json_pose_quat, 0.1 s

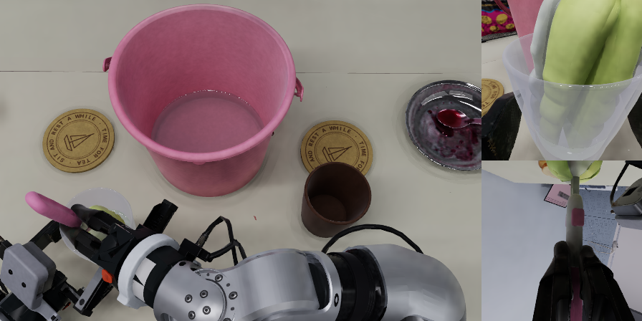R 240 99 205, 51 79 -35, -86 47 -19, 3. L 270 111 75, 80 -60 -9, -60 -80 0, 75. Camera 82 -59 693, 42 2 -91, 4 -100 0
{"right": {"position": [0.240, 0.099, 0.205], "rotation": [0.527, -0.466, 0.676, 0.221], "gripper": 0.003}, "left": {"position": [0.270, 0.111, 0.075], "rotation": [0.215, 0.700, -0.232, 0.640], "gripper": 0.075}}

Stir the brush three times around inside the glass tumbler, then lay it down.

{"right": {"position": [0.240, 0.128, 0.197], "rotation": [0.465, -0.512, 0.707, 0.148], "gripper": 0.000}, "left": {"position": [0.269, 0.112, 0.075], "rotation": [0.216, 0.700, -0.231, 0.640], "gripper": 0.035}}
